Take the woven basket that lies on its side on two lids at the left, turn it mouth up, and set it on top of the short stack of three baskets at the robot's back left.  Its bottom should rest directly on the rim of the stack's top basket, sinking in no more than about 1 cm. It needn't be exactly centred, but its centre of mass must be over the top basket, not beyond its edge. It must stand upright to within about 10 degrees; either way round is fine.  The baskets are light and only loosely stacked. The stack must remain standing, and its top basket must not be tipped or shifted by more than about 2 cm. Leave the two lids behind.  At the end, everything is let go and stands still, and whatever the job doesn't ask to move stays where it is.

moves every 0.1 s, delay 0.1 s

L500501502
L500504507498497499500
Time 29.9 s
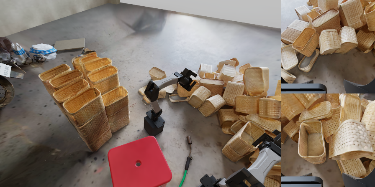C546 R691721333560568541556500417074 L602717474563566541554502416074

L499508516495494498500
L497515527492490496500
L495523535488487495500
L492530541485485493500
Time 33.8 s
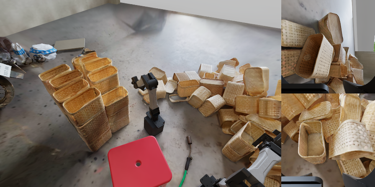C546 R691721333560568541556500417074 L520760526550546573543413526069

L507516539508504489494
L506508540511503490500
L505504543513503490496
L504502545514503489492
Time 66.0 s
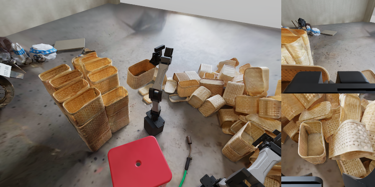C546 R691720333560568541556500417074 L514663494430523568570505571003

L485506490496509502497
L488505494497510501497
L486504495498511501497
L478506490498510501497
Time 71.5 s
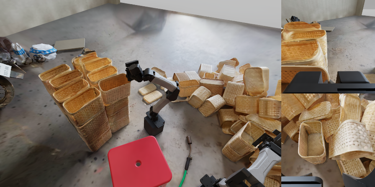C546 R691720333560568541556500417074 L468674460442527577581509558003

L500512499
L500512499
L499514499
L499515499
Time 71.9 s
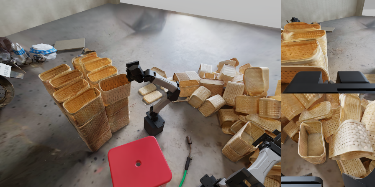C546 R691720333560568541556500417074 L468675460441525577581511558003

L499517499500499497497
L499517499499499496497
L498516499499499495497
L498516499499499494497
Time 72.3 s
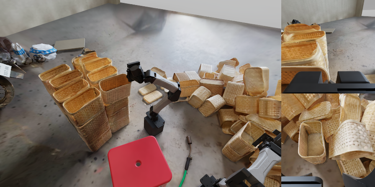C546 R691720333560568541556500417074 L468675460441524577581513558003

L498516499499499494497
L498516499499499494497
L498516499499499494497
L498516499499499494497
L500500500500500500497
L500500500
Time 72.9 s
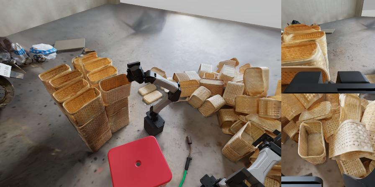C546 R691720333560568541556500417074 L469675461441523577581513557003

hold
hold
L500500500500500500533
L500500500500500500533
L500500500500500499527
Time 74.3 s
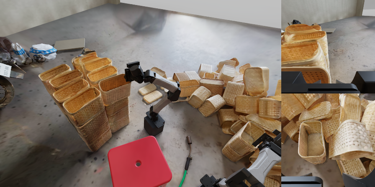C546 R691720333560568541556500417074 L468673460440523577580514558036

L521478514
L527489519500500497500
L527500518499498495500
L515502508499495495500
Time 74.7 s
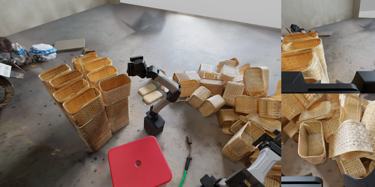C546 R691720333560568541556500417074 L474665466444521580583516554036

L508502503499494496500
L506502503499494497500
L508501506499495498500
L510500505500496498500
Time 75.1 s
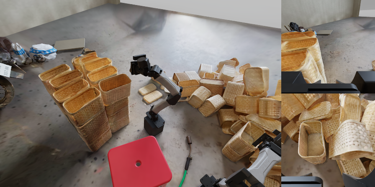C546 R691720333560568541556500417074 L479665469443523579582515555036

L507499502500495499500
L504500501500495498500
L503501502499496498500
L503501502499497498500
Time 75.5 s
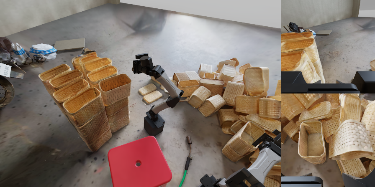C546 R691720333560568541556500417074 L483664472443523579582514555036

L504500502499497499500
L503499501
hold
L499499497
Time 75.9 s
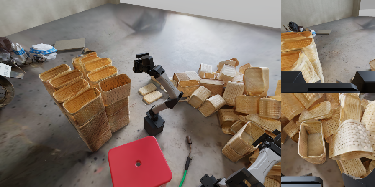C546 R691720333560568541556500417074 L484665473442524578582514556036

L500499498
hold
hold
hold
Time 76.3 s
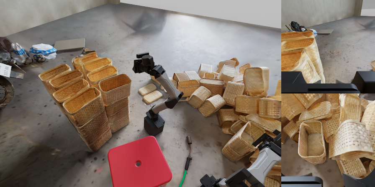C546 R691720333560568541556500417074 L484664472441524577580515558036

hold
hold
hold
hold
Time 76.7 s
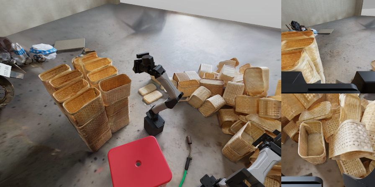C546 R691720333560568541556500417074 L484664472441525577580514558036

hold
hold
hold
hold
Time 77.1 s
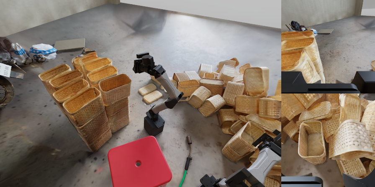C546 R691720333560568541556500417074 L484664472441525577580514558036

hold
hold
hold
hold
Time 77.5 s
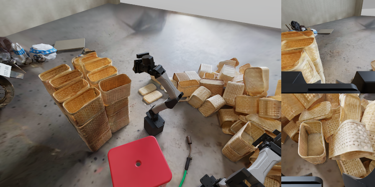C546 R691720333560568541556500417074 L484664472441525577580514558036

hold
hold
hold
hold
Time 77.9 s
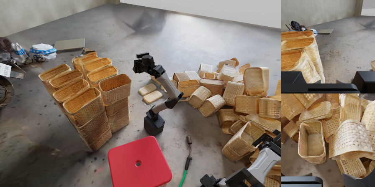C546 R691720333560568541556500417074 L484664472441525577580514558036

done
